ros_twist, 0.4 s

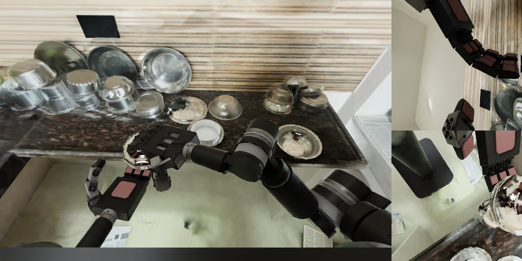R 402 113 139, -39 75 -54, 85 7 -52, 117, tips -35 84 168, 76 208 224, 77 235 198, 69 255 168. L 448 269 176, 74 65 16, -66 75 -4, 117, tips -32 -93 163, 59 -217 210, 56 -243 185, 52 -260 152. Base. Camera 110 1 685, 66 1 -75, 0 -100 -1

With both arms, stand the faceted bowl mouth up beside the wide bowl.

right_twist: {linear: {x: 0.000, y: 0.000, z: 0.000}, angular: {x: 0.00, y: 0.00, z: 0.00}}
right_gripper: {position: 0.117}
right_thumb: {thumb_x: 0.000, thumb_y: 0.000, thumb_z: 0.000}
right_index: {index_x: 0.000, index_y: 0.000, index_z: 0.000}
right_middle: {middle_x: 0.000, middle_y: 0.000, middle_z: 0.000}
right_ring: {ring_x: 0.000, ring_y: 0.000, ring_z: 0.000}
left_twist: {linear: {x: 0.000, y: 0.000, z: 0.000}, angular: {x: 0.00, y: 0.00, z: 0.00}}
left_gripper: {position: 0.117}
left_thumb: {thumb_x: 0.000, thumb_y: 0.000, thumb_z: 0.000}
left_index: {index_x: 0.000, index_y: 0.000, index_z: 0.000}
left_middle: {middle_x: 0.000, middle_y: 0.000, middle_z: 0.000}
left_ring: {ring_x: 0.000, ring_y: 0.000, ring_z: 0.000}
cmd_vel: {linear: {x: -0.001, y: -0.050}, angular: {z: 0.000}}
